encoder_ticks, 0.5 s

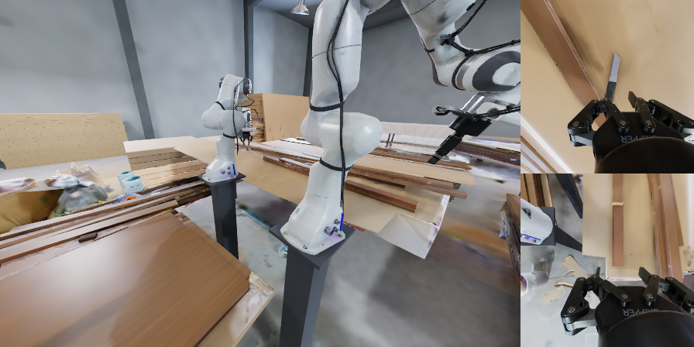R joints -20 -11 -17 -137 15 115 45, 367 -537 565, 2 34 -94, 100 -2 1, 87. L joints 38 37 6 -98 -4 135 -25, 489 789 401, 0 0 -100, -94 34 0, 46. Camera -492 -571 737, 61 71 -36, 76 -65 1
1817,1927,1850,486,2215,3361,2566,87,2477,2465,2117,928,1999,3579,1759,46

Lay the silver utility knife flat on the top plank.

1817,1927,1850,486,2215,3361,2566,87,2533,2465,2062,887,1958,3639,1898,46
